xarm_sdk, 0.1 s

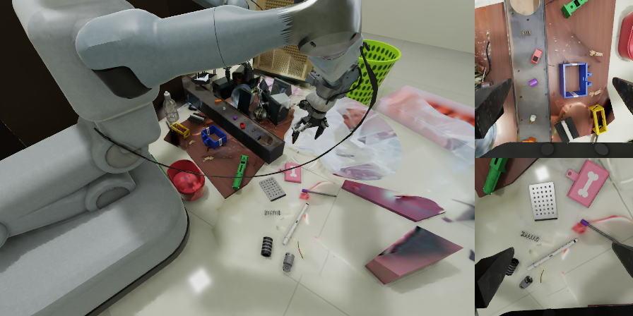R 501 -329 295, -11 7 -99, 95 -30 -12, 101. L 531 107 342, -19 -27 -94, -98 0 20, 101. Camera -97 -660 893, 43 53 -74, 77 -63 0
right.set_servo_cartesian([500.9, -328.7, 295.1, -172.9, -1.9, 72.4])
right.set_gripper_position(850)
left.set_servo_cartesian([531.0, 106.8, 341.8, 168.0, -15.2, -87.1])
left.set_gripper_position(850)

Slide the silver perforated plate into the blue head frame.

right.set_servo_cartesian([498.5, -328.0, 293.3, -172.8, -2.0, 72.5])
left.set_servo_cartesian([531.5, 107.9, 341.0, 168.0, -15.0, -87.0])
